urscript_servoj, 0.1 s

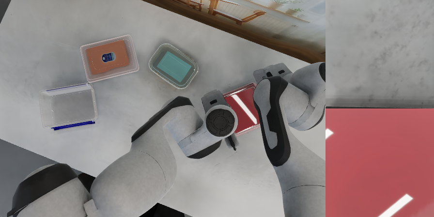R joints -25 53 23 -80 -11 117 -94, 678 -286 68, -20 18 -96, 69 73 0, 22. L joints -32 42 -3 -104 -2 160 -124, 564 -183 71, 18 -18 -97, 69 72 -1, 24. Camera 438 -14 973, 8 4 -100, 40 -92 0
servoj([-0.4318, 0.9306, 0.4044, -1.3951, -0.1847, 2.0449, -1.6391]) # right
rq_move(184) # right
servoj([-0.5653, 0.7267, -0.0603, -1.8169, -0.0361, 2.7980, -2.1649]) # left
rq_move(177) # left

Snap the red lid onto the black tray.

servoj([-0.4135, 0.9889, 0.3866, -1.3235, -0.1975, 2.0334, -1.6377]) # right
rq_move(180) # right
servoj([-0.5453, 0.7161, -0.0763, -1.8483, -0.0523, 2.8227, -2.1473]) # left
rq_move(176) # left
